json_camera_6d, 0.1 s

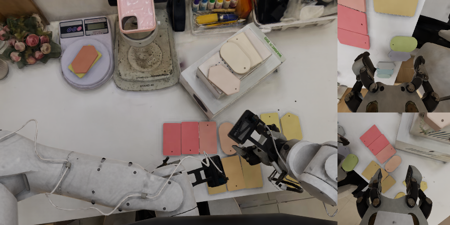R 189 61 791, -47 -21 86, 61 -78 14, 68. L 20 194 815, 6 17 98, 29 94 -18, 108. Camera 903, 0 -18 -98
{"right": {"position": [0.189, 0.061, 0.791], "rotation": [-0.642, -0.588, -0.493, 0.609, -0.781, 0.139], "gripper": 0.068}, "left": {"position": [0.020, 0.194, 0.815], "rotation": [0.955, -0.297, -0.009, 0.290, 0.939, -0.183], "gripper": 0.108}}

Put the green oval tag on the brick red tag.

{"right": {"position": [0.189, 0.061, 0.791], "rotation": [-0.642, -0.587, -0.493, 0.609, -0.781, 0.138], "gripper": 0.069}, "left": {"position": [0.039, 0.222, 0.825], "rotation": [0.971, -0.235, 0.035, 0.237, 0.956, -0.174], "gripper": 0.109}}
